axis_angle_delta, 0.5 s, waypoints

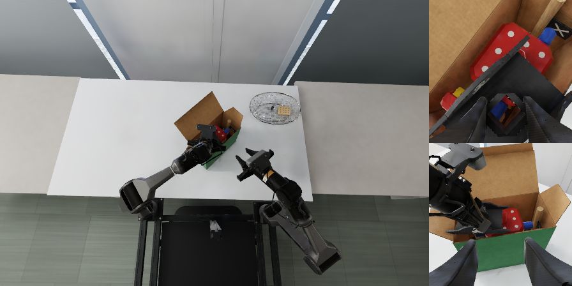R 207 -127 371, 67 56 -49, 64 -77 -1, 43. L 295 10 249, 48 -11 -87, -16 -99 4, 34. Camera 0 0 1108, 32 -2 -95, 3 -100 3

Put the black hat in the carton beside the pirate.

right position: 0.0 0.0 0.0; rotation: 0.41 -0.74 0.53 0.1; gripper: 4.4
left position: 0.8 -0.9 0.8; rotation: -0.46 -0.60 0.66 3.0; gripper: 2.6
